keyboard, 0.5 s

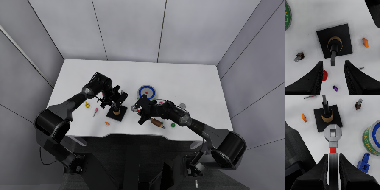R 10 762 326, -46 84 28, 55 2 84, 14. L -146 779 397, 5 100 7, -55 9 -83, 32. Camera 936, 2 87 49, 100 -2 0

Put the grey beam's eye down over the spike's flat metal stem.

R> x14 L> x1
